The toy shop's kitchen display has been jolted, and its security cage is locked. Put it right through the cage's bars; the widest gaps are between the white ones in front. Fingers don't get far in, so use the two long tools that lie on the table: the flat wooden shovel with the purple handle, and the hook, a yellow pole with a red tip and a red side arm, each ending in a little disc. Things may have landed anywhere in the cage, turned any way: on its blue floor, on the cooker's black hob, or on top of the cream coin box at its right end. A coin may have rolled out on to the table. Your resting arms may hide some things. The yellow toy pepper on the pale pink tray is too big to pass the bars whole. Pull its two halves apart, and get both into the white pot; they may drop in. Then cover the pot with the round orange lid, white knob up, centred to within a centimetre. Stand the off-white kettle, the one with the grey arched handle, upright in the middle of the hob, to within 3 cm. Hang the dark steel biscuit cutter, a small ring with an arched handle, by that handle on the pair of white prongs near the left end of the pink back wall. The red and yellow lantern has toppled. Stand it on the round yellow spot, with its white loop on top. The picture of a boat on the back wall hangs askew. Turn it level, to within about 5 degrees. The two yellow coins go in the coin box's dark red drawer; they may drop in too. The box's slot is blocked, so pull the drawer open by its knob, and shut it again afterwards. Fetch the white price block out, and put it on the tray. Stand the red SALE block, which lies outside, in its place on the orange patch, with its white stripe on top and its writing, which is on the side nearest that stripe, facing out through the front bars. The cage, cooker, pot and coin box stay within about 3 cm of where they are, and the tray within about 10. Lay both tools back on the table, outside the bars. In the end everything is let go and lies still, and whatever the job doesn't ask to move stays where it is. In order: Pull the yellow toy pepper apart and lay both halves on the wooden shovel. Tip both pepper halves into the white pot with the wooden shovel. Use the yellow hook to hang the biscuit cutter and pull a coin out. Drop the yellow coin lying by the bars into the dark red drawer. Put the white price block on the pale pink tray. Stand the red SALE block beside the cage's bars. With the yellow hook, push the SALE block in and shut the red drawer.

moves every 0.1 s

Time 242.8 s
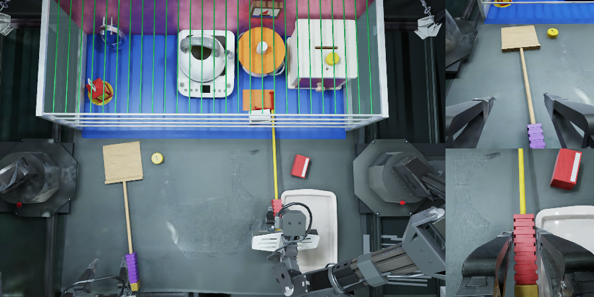C585 R539706230498572569600502501023 L438689203496558581400498497053

R508512464504496499490
R509509464503496500490
R509507464502497500490
R508504464500497499490
R508501465499497499490
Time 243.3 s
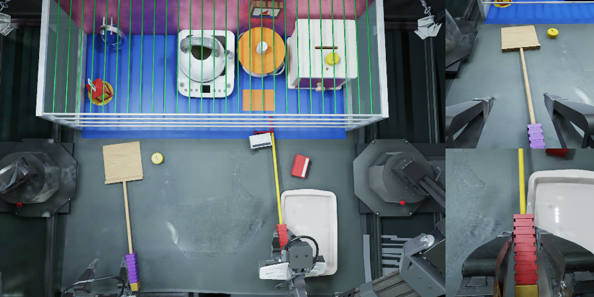C585 R542707214494571570600502507023 L438689203496558581400498497053

R508499468499497499490
R507499472499498499490
R506500477499498499490
R503501486
R503501489
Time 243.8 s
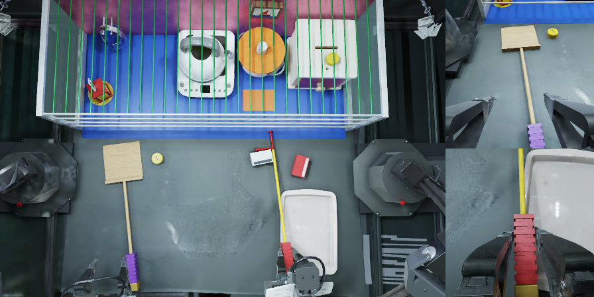C585 R544705204492573568600502509023 L438689203496558581400498497053

R504502489500499499490
R503502488
R503503488
R503502489500498499490
R503502490
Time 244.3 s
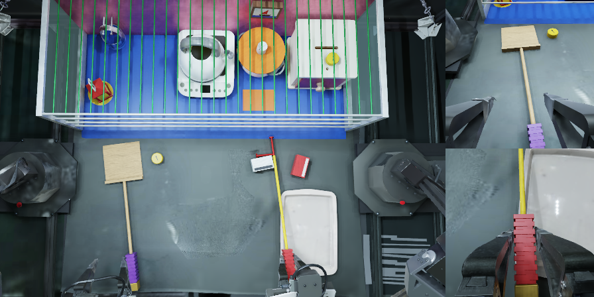C585 R544704200492574567600502510023 L438689203496558581400498497053

R503503493
R502502497
R501502500500500500490
R501502501
hold
R501502501
R500502501
R501502500
R501502501
hold
R501502501
R501502501
R501502501
R501502501
R501502500
R501502501
R500502501
R500502500
R501502500
R500502501
R498494502500501500490
R496486503501502500490
